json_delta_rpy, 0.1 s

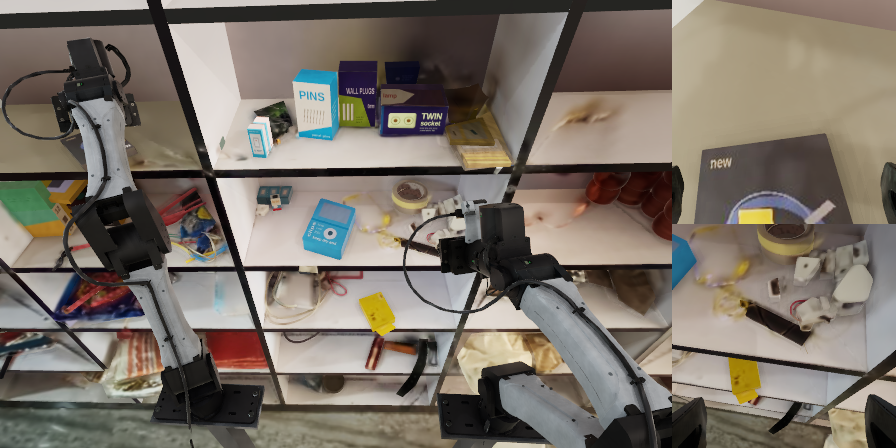R 272 -220 491, 76 16 -63, 21 -98 0, 79. L 450 560 682, 55 66 -51, 62 -73 -28, 98. Camera -264 -12 1108, 69 6 -72, 6 -100 -3

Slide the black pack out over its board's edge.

{"right": {"grip": 0.81}, "left": {"position": {"x": -0.2, "y": 0.1, "z": -1.2}, "rotation": {"roll": -0.1, "pitch": 0.1, "yaw": 0.0}}}
